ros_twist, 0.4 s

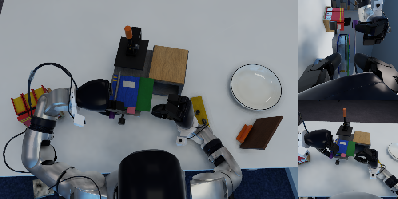R 242 -23 129, 25 97 2, -2 -2 100, 23, tips -13 69 129, -13 99 126, -49 43 59. L 231 102 155, -5 -34 -94, -12 -93 35, 14, tips 5 71 124, 7 92 131, 46 40 57. Camera 1 0 849, 36 -1 -93, -2 -100 0

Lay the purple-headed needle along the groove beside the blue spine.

right_twist: {linear: {x: 0.000, y: 0.000, z: 0.000}, angular: {x: 0.00, y: 0.00, z: 0.00}}
right_gripper: {position: 0.028}
right_thumb: {thumb_x: 0.000, thumb_y: 0.000, thumb_z: 0.000}
right_index: {index_x: 0.000, index_y: 0.000, index_z: 0.000}
right_middle: {middle_x: 0.000, middle_y: 0.000, middle_z: 0.000}
left_twist: {linear: {x: 0.001, y: -0.001, z: -0.002}, angular: {x: -0.01, y: -0.01, z: -0.01}}
left_gripper: {position: 0.000}
left_thumb: {thumb_x: 0.000, thumb_y: 0.000, thumb_z: 0.000}
left_index: {index_x: 0.000, index_y: 0.000, index_z: 0.000}
left_middle: {middle_x: 0.000, middle_y: 0.000, middle_z: 0.000}
